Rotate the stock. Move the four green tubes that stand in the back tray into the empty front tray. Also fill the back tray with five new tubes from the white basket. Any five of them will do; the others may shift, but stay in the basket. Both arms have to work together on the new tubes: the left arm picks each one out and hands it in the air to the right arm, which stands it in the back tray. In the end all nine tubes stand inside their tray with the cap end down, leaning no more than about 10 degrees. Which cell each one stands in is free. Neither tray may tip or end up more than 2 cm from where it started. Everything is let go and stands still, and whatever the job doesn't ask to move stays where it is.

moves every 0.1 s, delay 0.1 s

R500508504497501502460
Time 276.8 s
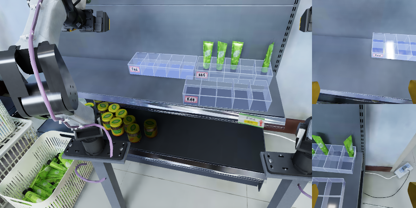C540 R621572406517554582598499480093 L445568435515555582598501482093

R501515509495502505460
R501525515491505507479
R499533521488507509500
R496531525489509509500
R496527526490511508500
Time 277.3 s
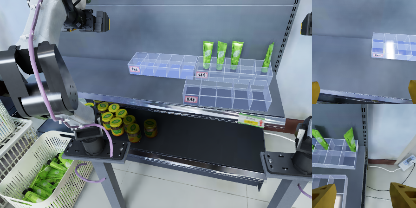C540 R620582412513566574597505478054 L445568435515555582598501482093

R495516528494512506500
R494505531498512504500
R492494536501513502500
R492485539504513500500
R491483540505514500500
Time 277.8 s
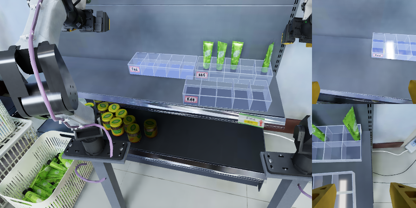C540 R614592421514577563595507470054 L445568435515555582598501482093

R492485538505514500500
R491487537504514499500
R490488536504514499500
R488489535504513498500
R488490532503513498500
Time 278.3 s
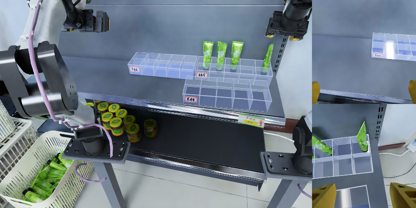C540 R608592435521577560592506460054 L445568435515555582598501482093

R486491530503513498500
R485493529502514498500
R483495525502513497500
R482496524501513497500
R481496521502513496500
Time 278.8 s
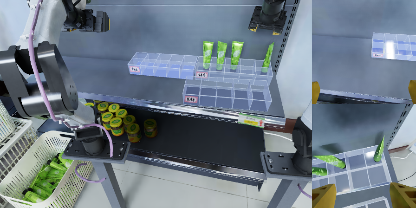C540 R598591448528576559587506452054 L445568435515555582598501482093

R479495521502513496500
R477496519503513496500
R476498518503513495500
R476501515503512495500
R476503513503512494500
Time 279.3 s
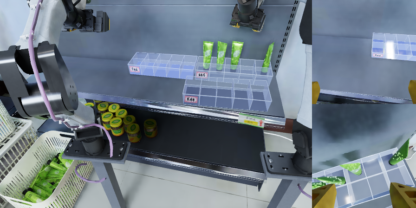C540 R584591459536572559582506443054 L445568435515555582598501482093

R475506511503511494500
R474508510503511493500
R474512507503510492500
R475515506503510492500
R476518504503509491500
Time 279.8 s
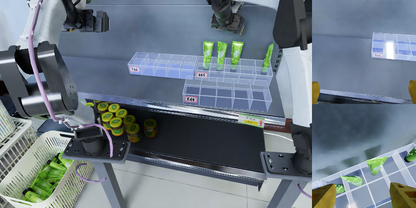C540 R571595465542568560579505438054 L445568435515555582598501482093

R475519503503509491500
R475521501503508490500
R474522499503508489500
R475523497504507489500
R476523495504507489500
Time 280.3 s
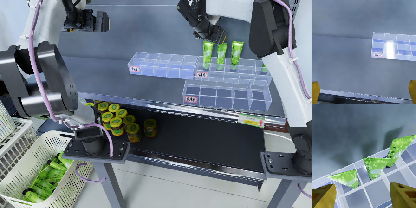C540 R557604467549563560576503435054 L445568435515555582598501482093

R488515494503506490500
R491512495504505490500
R493510495504505490500
R491510496504504490500
R495509497502503491500
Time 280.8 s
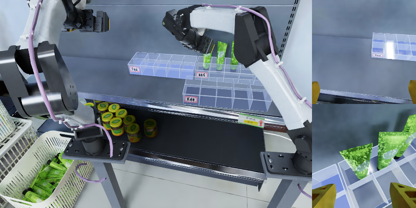C540 R548611467554557561574503432054 L445568435515555582598501482093

R499511496501502491500
R503509499502503492500
R504510501502503492500
R503512502502502492500
R504512503501502493500
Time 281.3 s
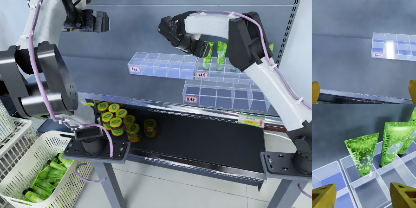C540 R546615467557555562573501432054 L445568435515555582598501482093

R505509504502502494500
R507510505501502494500
R509511505501501494500
R508511503500501493500
R508509502499501493500
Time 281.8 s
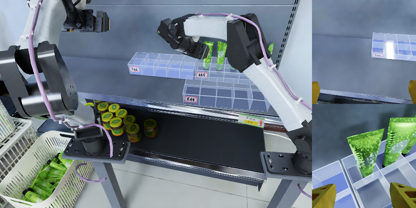C540 R545617468557554562573502432054 L445568435515555582598501482093

R508501503501502494500
R508501502501502494500
R508501502501502494500
R508501502501502494500
R507502502500502495500
R505502502500501496500
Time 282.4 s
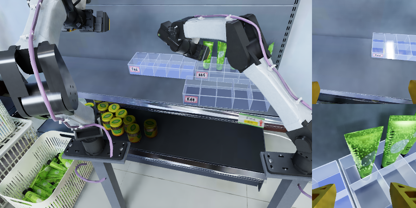C540 R546619468559551562573499431054 L445568435515555582598501482093

R504500501
R502497500
R501498499
R500498499
R500498499
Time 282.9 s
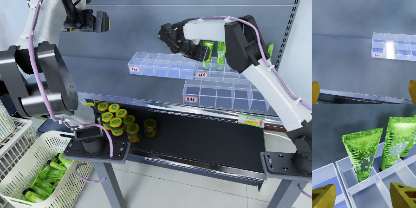C540 R547619469561550562572498431054 L445568435515555582598501482093

R500498499
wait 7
R499498499
R499497500
R499497500
R506502508
R513506515
R516509519
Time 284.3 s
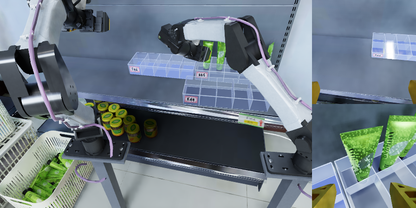C540 R548620469561550562573496431054 L445568435515555582598501482093

R516507521
R509505519502499503500
R503507515501498503500
R500508512501498503500
R500509510500498503500
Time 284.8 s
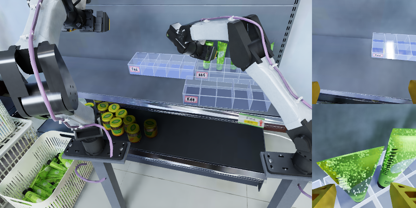C540 R555622475563549561571496430054 L445568435515555582598501482093

R501511510500498503500
R502511510499499503500
R502511510500499503500
R501510509500499503500
R498510508500498503500
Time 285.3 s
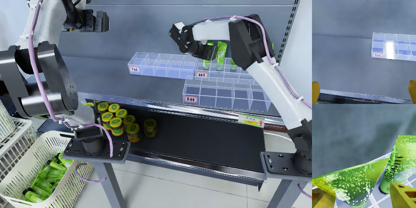C540 R558623477562549561571496430054 L445568435515555582598501482093

R496511505500498502500
R496511504
R496509503
R496507504
R496507503
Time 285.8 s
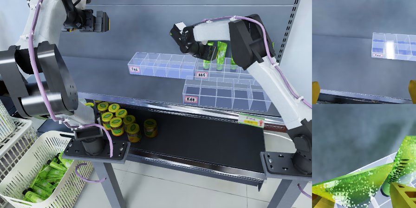C540 R558624478562549562572497431054 L445568435515555582598501482093

R497507502
R499506501
R499506500
R500506500
R500506500
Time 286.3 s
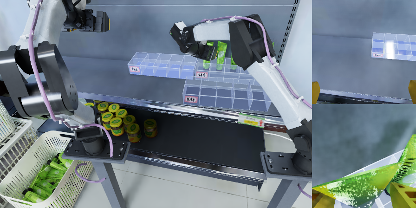C540 R557624479560550563573499431054 L445568435515555582598501482093

R500505500
R500505500
R500504500
hold
hold
R500498500
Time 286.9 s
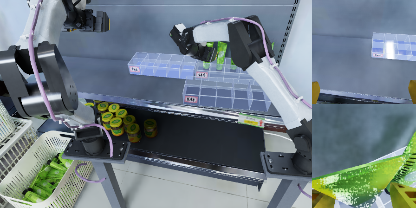C540 R557626479560550562573497431054 L445568435515555582598501482093

R500498500
R500498500
R500498500
R500498500
R500498500
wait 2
R500498500500500501460
R500498500500500501460
R500498500500500500463
R500498500500500500463
